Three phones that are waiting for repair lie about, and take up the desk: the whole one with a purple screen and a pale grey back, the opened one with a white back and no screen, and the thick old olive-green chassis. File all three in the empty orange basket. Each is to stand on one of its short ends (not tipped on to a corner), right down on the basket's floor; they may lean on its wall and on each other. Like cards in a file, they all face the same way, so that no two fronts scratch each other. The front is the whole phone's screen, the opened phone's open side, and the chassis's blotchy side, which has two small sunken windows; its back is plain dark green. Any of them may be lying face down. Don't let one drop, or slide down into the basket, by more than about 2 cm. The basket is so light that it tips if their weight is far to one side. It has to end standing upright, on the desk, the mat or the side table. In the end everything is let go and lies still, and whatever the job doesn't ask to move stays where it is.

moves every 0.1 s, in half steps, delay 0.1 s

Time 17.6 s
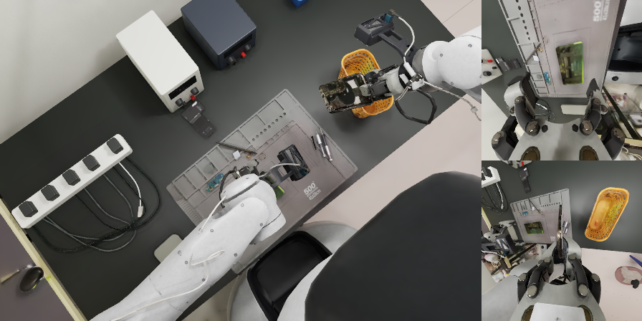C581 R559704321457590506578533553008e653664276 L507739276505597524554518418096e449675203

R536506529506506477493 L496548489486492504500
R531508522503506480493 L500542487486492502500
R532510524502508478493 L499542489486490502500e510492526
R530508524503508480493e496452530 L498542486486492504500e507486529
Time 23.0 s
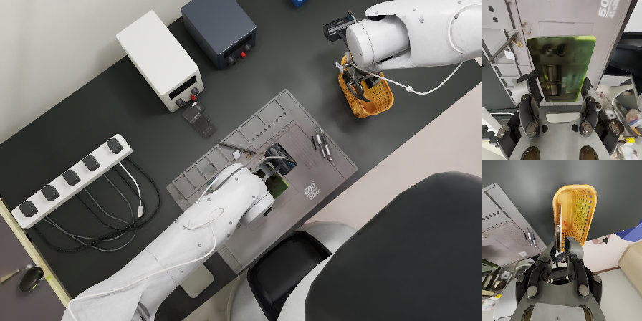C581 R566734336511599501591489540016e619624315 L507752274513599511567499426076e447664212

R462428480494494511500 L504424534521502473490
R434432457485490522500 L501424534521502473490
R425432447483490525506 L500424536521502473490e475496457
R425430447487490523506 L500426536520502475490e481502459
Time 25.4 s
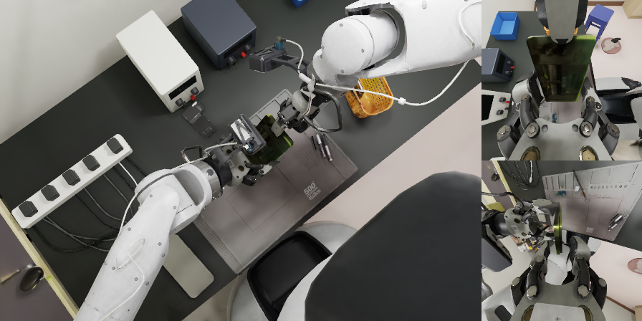C581 R516699297461586466568552552035e615615315 L510713295568552551561499420075e437665191

R495512496
R495514496
R494514495
R495512496
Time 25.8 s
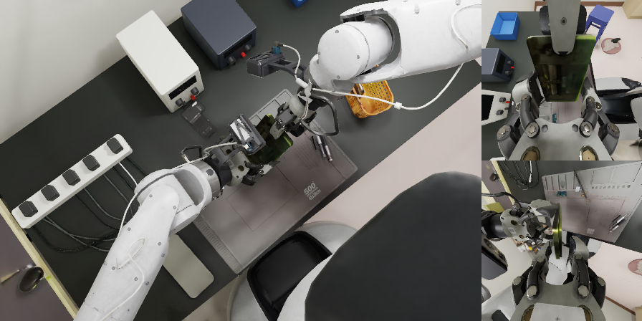C581 R515701297461586466568552552035e614616316 L510713295568552551561498420075e437665191

R498506499500500500466
R500502500498500499466
R499502502500500497479
R500502503501500498486
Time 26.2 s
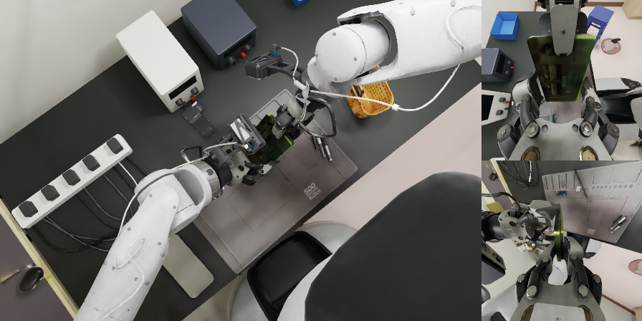C581 R515702296461586466568552552014e613616316 L510713295569552551561498421075e437665191

R502502501500500500486
R502502501500502500486
hold
hold
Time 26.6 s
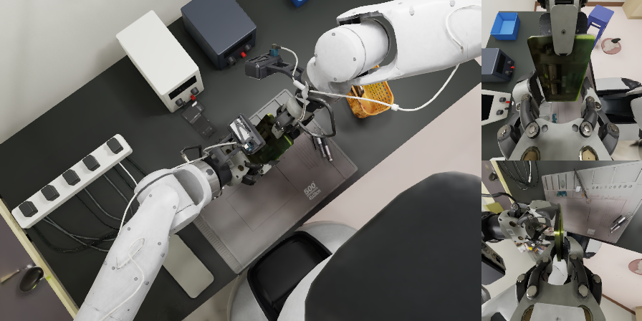C581 R515702296461586466568552552014e612616316 L510713295568552551561498421074e437665191

hold
hold
L500500500500500500525
L500500500500500500525
L500502500500500500519
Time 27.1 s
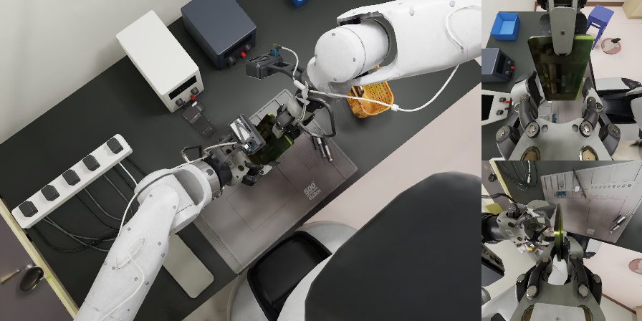C581 R515702297462586466569551552014e612616316 L510713295568552551561498420095e437665191

hold
hold
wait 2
L482490488
L466476475
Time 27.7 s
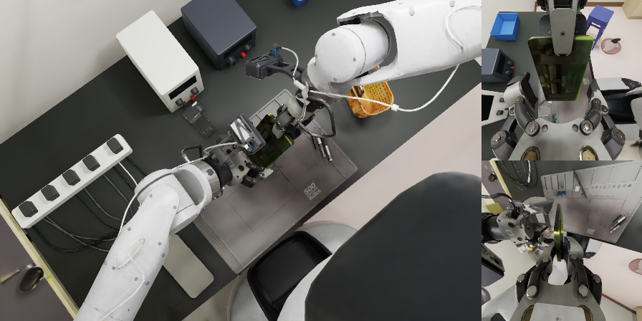C581 R515702297461586466568551552014e613616316 L510713294569552551560498420098e436664189

R511492506503500497490 L451476466498500509500
R520486513507502495490 L448482456495502516500
R517488511505502497490 L465486470496502512500
R521490512504504495490 L469504468495504519500
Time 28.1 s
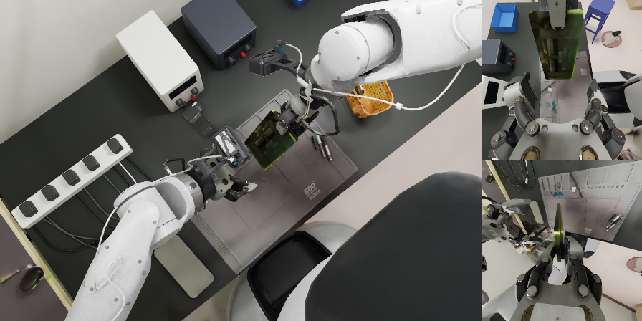C581 R517700298463587469570548553014e615615315 L501709287565558549560500420098e432659183

R530490517505504494490 L466522452492506527500
R523490513504502495490 L472518462494504521500
R521490512504504495490 L474522462495506519500
R527490517505504494490 L469534455494510523500e497496475
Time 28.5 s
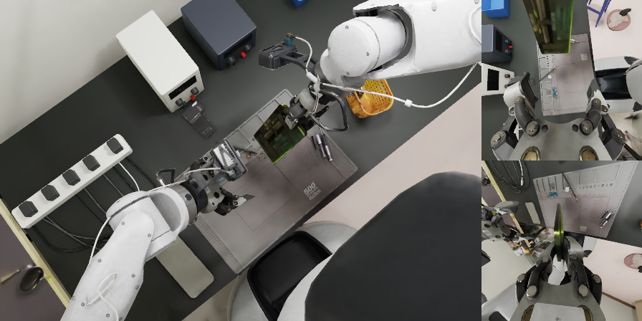C581 R522699301465590472573544552014e618614313 L496713279558569544557505418098e430655179

R526490516507502495490 L469534455494508523500e499500476
R527492517507504495490 L471534456497510520500
R532492518505504494490 L469538452498514522500
R527492517504504495490 L473538457497512520500
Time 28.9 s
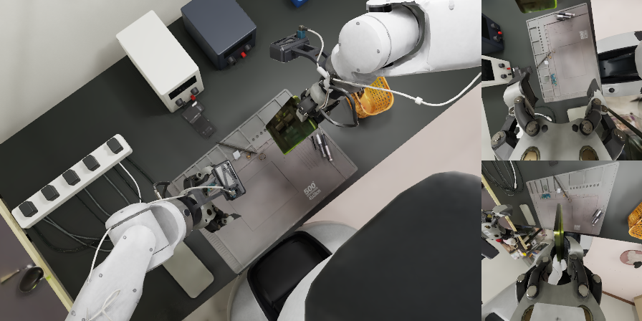C581 R528697305469592478576538552014e623614311 L488721269547580537547512413098e430654174

R529492518505504497490 L475538457497514520500
R538492520507504495490 L471544453498518522500
R530494517504504495490 L477536461499514517500
R529494518505504494490e517488485 L479536460499516517500
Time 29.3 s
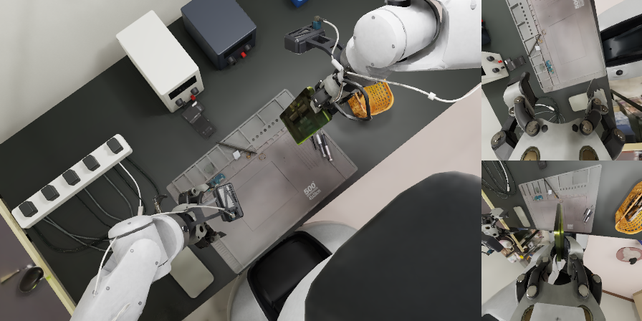C581 R534695309471594482578534552014e628614309 L482729261538587531536517408098e430653171

R538496523508504493490e522488482 L475542454499524520500
R529496518507504495490 L481532467497516513500
R530496517504504495490 L482530468499516514500
R541496523505504494490 L474538462501526521500e494484498
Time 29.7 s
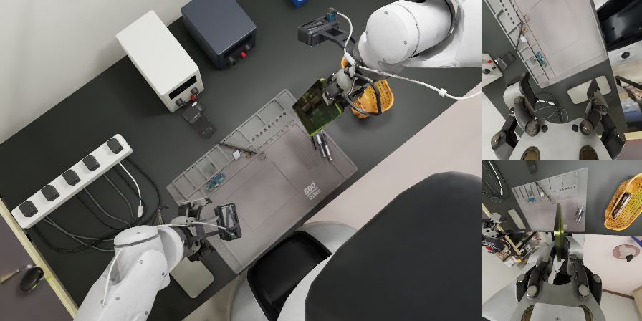C581 R540695312474596486581529551014e632613306 L479735255532591527521521405098e430653169

R546496526508506493490 L475544452498530522500e493480502
R546496526508506493490 L473540457498532522500
R546498526508506493490e528502479 L473538463498532519500
R544500528508508493490e526500477 L475536464499530517500
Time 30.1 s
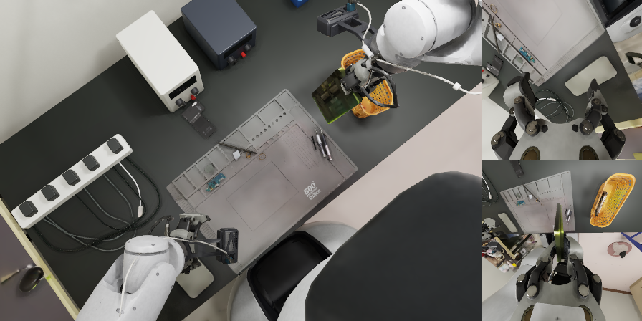C581 R550695318479598493584521550014e638615302 L473745246522596519493522403098e429650169

R547500528508506493490 L475534467498532519500
R546500526508506493490 L478532467496532517500e491476524
R544502525509506495490 L479530472497532516500e489470532
R544502525509506495490 L474528472496534517500
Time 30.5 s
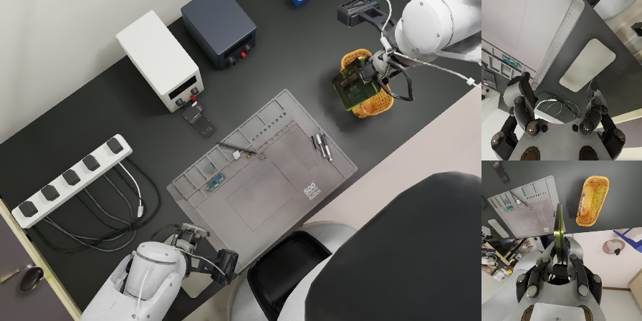C581 R560695324485599501587513548014e643616298 L469752239514598514467518407098e428648172

R544504525508508493490e516486477 L477526474496534515500
R544504528509508495490e510472478 L482524475496534515500
R531502519507504495490 L487514487497520510500
R526502516507504495490 L492510488497516507500e497476536
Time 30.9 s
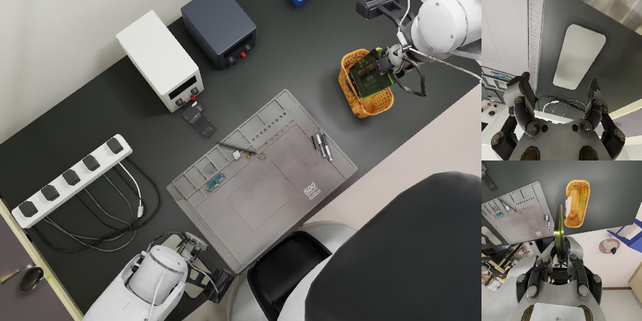C581 R567696328488599506589508545014e646615294 L466756235508599510448512416098e427645176

R529506518508504493490 L488512490497520507500e497472542
R530506517508504493490 L483512486495522509500
R518502509505502497490 L489506494498512506500
R517502508503502497490e495476493 L494504495499510504500
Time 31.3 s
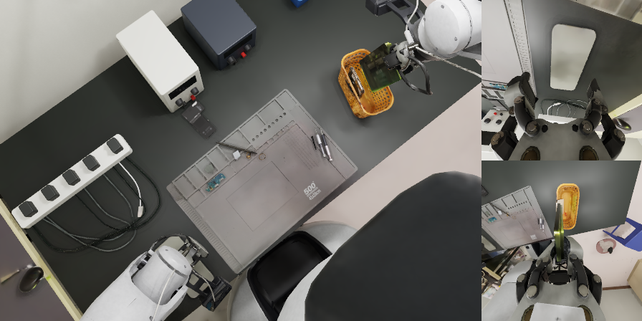C581 R572698331491599511590503543014e647613292 L465758232504600506437507423098e427642183

R515504510504502495490e494474495 L493506497499512504500e500482528
R520506511505504494490 L494506495497510503500e501478534
R517506508504504495490 L490504497498510506500
R515504507 L491504498499510504500
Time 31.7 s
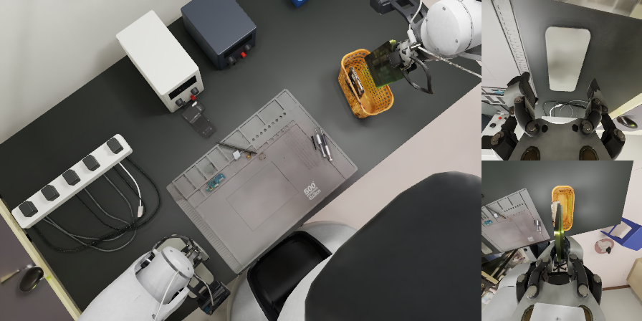C581 R574698333493599513591501542014e646610291 L464760231502600504431505428098e427640187

R517502508504502498490 L493504497499510504500
R515502510505502497490 L493502497499508504500e503484525
R509500505e494484498 L497502497e502484522
R504500501e493484499 L494500501
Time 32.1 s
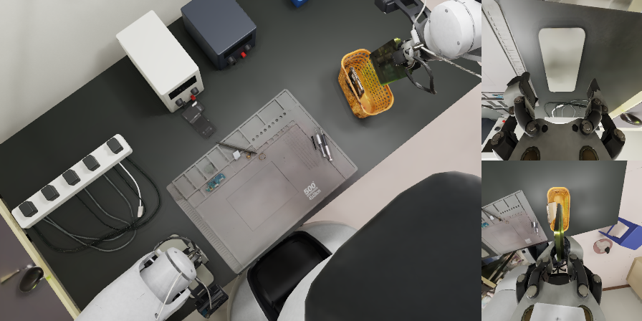C581 R577699334495599516591499541014e646609291 L464760230500600504426502432098e428638190

R504500501
hold
hold
hold
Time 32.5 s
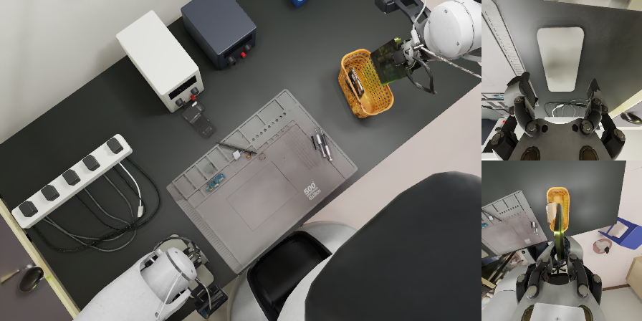C581 R577699334495599516591498541014e645608291 L463760230499600503426502433098e428638192

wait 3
R501530506494502498490 L499516502
R500558513490502497490 L496532502498498499500
R500576510484500497490 L498536499498498499494
R501578508483500499490 L501532498498498499494
R502558504487502500490 L503522500e507508521
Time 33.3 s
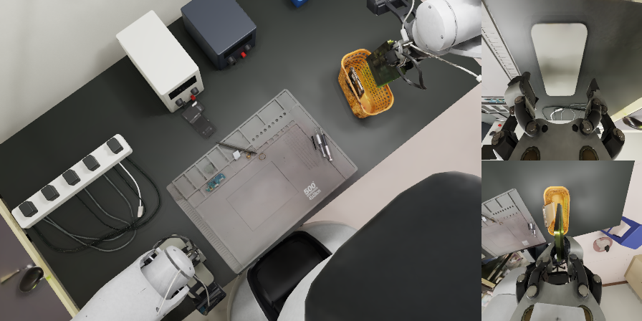C581 R577709338497599510591499541014e643614297 L462766230499600503427502432095e429640194

R508558506486502502490 L503518500e507504521
R510564513485500503490 L498516499
R514554508489502501490 L498512499
R515550507489502504490 L503506497500500500464
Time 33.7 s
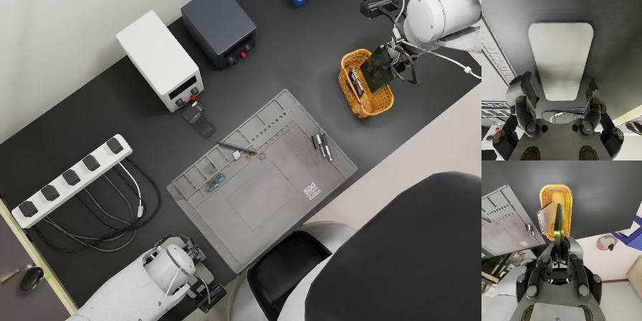C581 R578722340496600500591504540014e640621302 L462769231500600503427502432093e430642196

R512550510488500506490 L503502497500500500464
R515544510490502502490 L503502497498500499477
R512536504495500503490 L504496495498500499487
R509532505496500505490 L504492495498500499486
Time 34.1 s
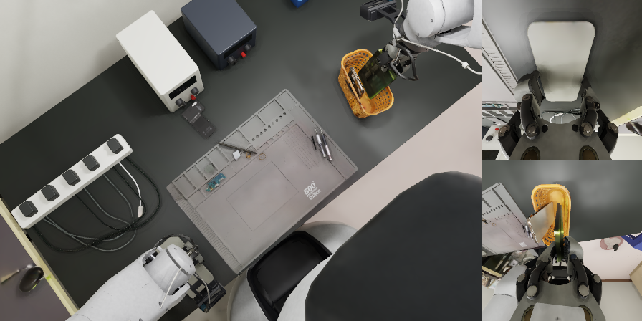C581 R580730342491599494591511541014e638623305 L462770231500600504427502431071e430642197

R509528502 L503490497500500500486e500486510
R507522501499502502490 L501492498e503486513
R503516500 L503490500
R503514500 L503486500
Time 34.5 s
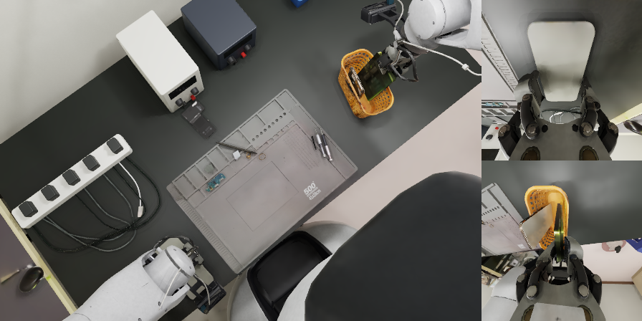C581 R581734342489599493591513540014e637625305 L462768231500600504427502431071e430640198

R501512498 L503484500
R500512500499500502490 L501484498
R500512500 L501484498
R503508500 L501490498
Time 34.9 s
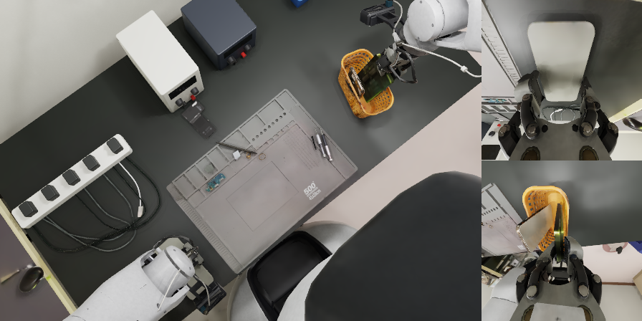C581 R581737342489599492591514540014e636625306 L462765231500600504427502431071e429638197

L504496498
L504498498e502494510
Le502494510
hold
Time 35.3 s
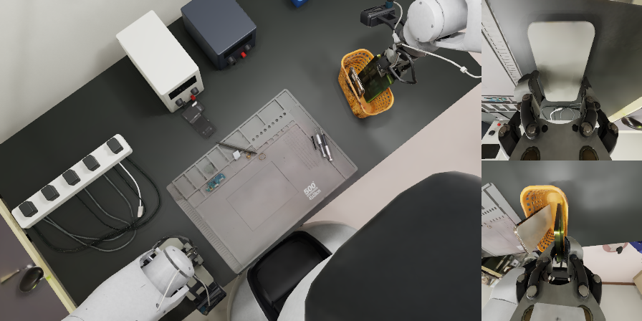C581 R581737342489599492591514540014e636625306 L462764231500600503427502431071e429637197

hold
hold
R500500500500500500514 L508488509506508499490
R500500500500500500508 L514476521513516497490
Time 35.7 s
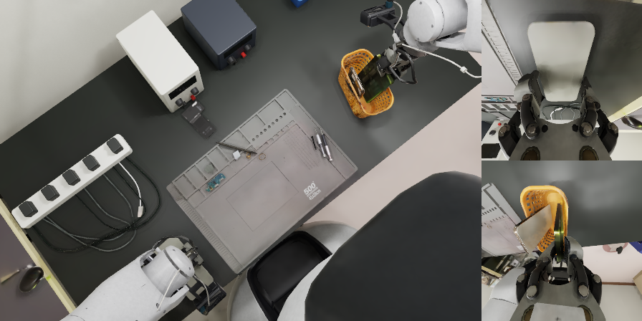C581 R581737342489599492591514540015e636625306 L463764231500600504426503432071e429636198

R502488501500500500506 L518466535520520498490
R503476503 L519462541521522499490
R503452503 L524458547523526500490
R506434502 L525456551524526502490
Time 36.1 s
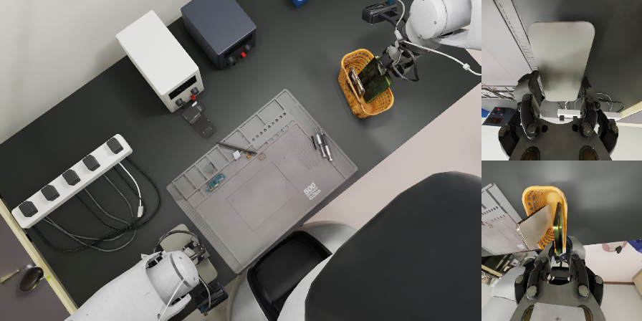C581 R582734342489599492591513540022e637625305 L467757238503598518417512446071e429631197

R474442494499490507500 L529456554524524502490
R444460483497478513500 L529458554524524502490
R458478482497482507500 L520470536516516503490
R462480480497484503500 L518474535513514503490
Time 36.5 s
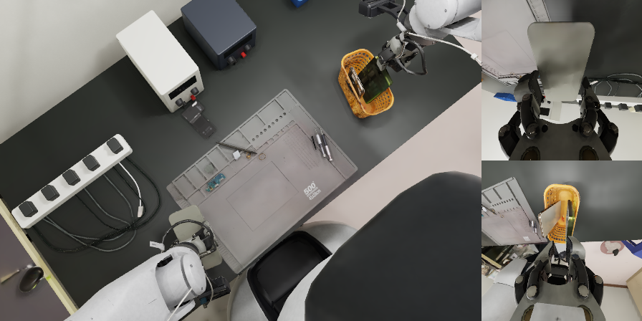C581 R576724341485598490586518547022e640623303 L473749248506594533409519463071e429627198

R449474474497480507500 L524468547517520504490
R451474478498480506500e484492510 L524468547517518504490
R454476478498482506500 L525468546517516504490
R444474473497482507500 L528466551519518505490
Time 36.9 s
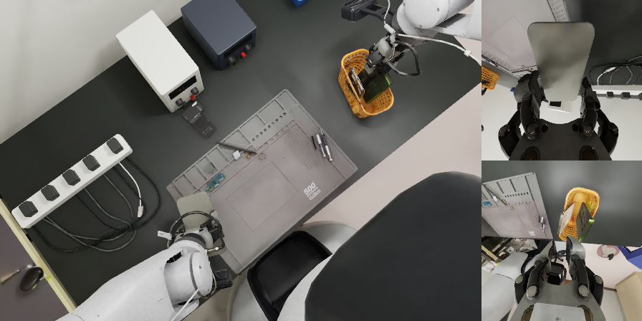C581 R567719337482597486579523557022e636620305 L477743256508590543405520476071e431625201

R449476474498484506500 L525468548519516505490
R449476477499484504507 L524470547519516505490
R444474473498482506507 L527470550521516506490
R449476477501484506500 L526470547518514507490
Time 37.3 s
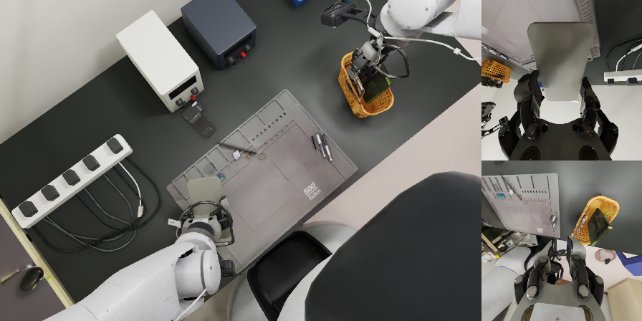C581 R556713332479596482570528565026e632617307 L482737266510584554402518490071e432623205

R449478477501484506500 L526472547518514507490
R443474472499482507500 L529470554521516509490
R448476476499484507500 L525474548519514508490
R448478476499484507506 L524476547517514508490
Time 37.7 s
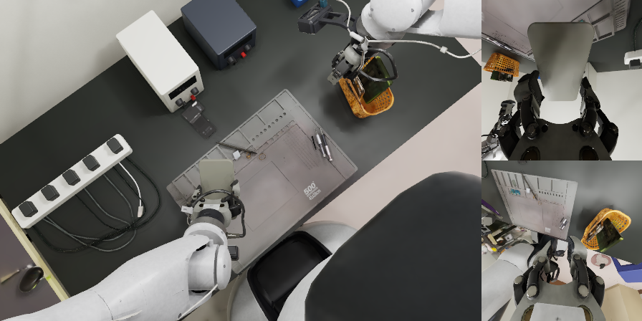C581 R543707327475594479559532574029e625613310 L489730276512575564401513505071e435623211

R443478475499484507506 L524476550520516511490
R449478477501486506500 L524474547519514508490
R449478477499484507505 L522478546518512509490
R443478475500480510500 L522478549521514512490
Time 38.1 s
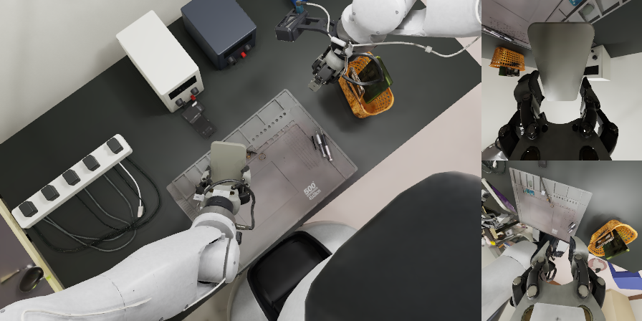C581 R534703322473593476551535579035e619611312 L493727284514569571401506514071e438623215

R449482480501484508500 L525480543518512509490
R448482479502482510500 L523484542520512511490
R440480475503478513500 L527480550524514514490
R457486481501484508500 L520488536517510511490
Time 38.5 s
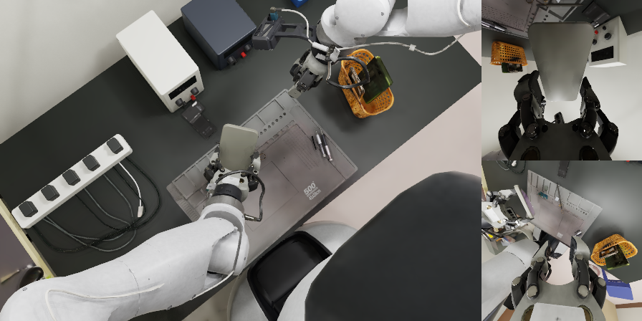C581 R520698317468590472534539586038e612610314 L498722294516557581403492525071e443625222

R464494481500482510500e481510508 L520490536520510511490
R459498480502476514500e480514509 L522486546526512516490e543504545
R462512480502480514500 L525492546528514520490e554506551
R471524482501486508500 L523494542528514523490
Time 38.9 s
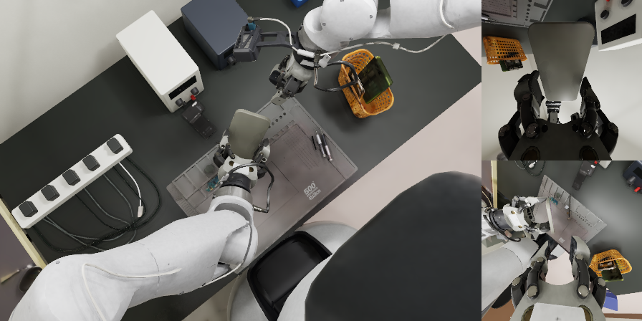C581 R512697313463587468517540590038e607611315 L503719303518544588407478530071e449627228

R487520487500492503500 L511500524516508513490
R490520490 L505504507
R489524491 Le519486515
R492526491500498500500 Le522484515
